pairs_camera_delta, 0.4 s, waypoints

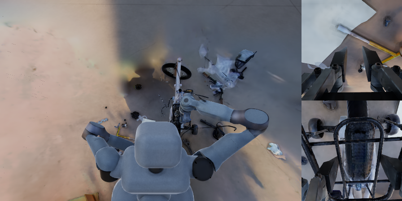R 229 126 1272, 1 36 93, -100 -6 3, 60. L -129 376 1470, -17 6 98, -93 33 -18, 23. Camera 1565, 1 -51 -86

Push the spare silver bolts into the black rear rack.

R: position x=+0 y=+0 z=+0 rotation rx=+0.0 ry=-0.1 rz=+0.0 grip=-41 | L: position x=-68 y=+55 z=+47 rotation rx=+1.6 ry=-4.1 rz=-2.1 grip=-1
